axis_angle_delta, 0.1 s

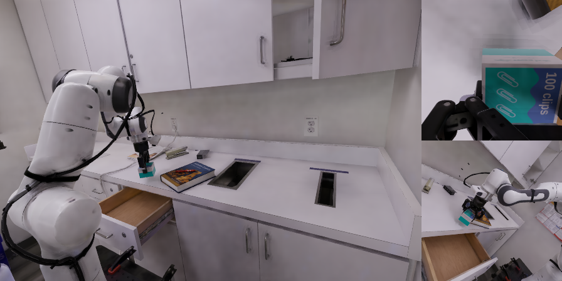R 554 323 71, 2 -1 -100, -83 -56 -1, 71. Camera -167 -535 492, 83 49 -27, 48 -87 -10

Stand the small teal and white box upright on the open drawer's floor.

position: -0.5 0.1 0.8; rotation: 0.45 0.86 0.23 1.8; gripper: 3.0
